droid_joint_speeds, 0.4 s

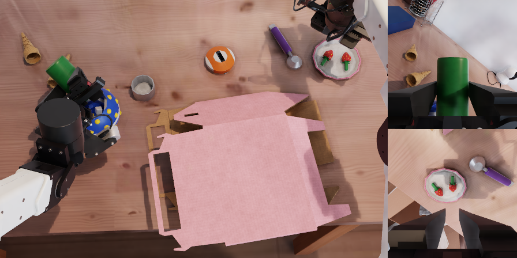R joints 7 135 128 -70 16 45, 509 -277 117, 24 -22 -95, 63 78 -2, 20. L joints -18 89 33 37 -21 136, 420 237 142, 94 9 -34, 27 -78 56, 43. Camera -2 29 885, 39 -2 -92, -4 -100 0

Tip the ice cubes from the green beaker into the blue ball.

[0.00, 0.00, 0.00, 0.00, 0.00, 0.00, 0.77, 0.01, 0.00, 0.00, -0.01, 0.02, -0.01, 0.66]
